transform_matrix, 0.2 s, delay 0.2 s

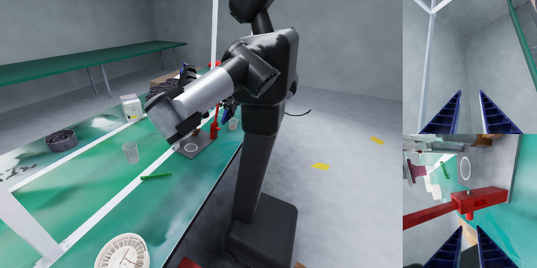R 181 -86 109, 13 86 -49, -6 -49 -87, 24. L 372 15 423, 63 -72 30, 49 7 -87, 30. Camera -163 769 644, 41 -72 -56, -87 -50 0
right matrix: 0.990 -0.060 0.128 0.181 -0.141 -0.491 0.860 -0.086 0.011 -0.869 -0.495 0.109; gripper: 0.024
left matrix: -0.603 0.487 0.631 0.372 -0.695 0.066 -0.716 0.015 -0.391 -0.871 0.299 0.423; gripper: 0.030

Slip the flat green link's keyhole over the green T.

right gripper: 0.023
left matrix: -0.589 0.451 0.670 0.377 -0.743 0.024 -0.669 0.031 -0.318 -0.892 0.321 0.421
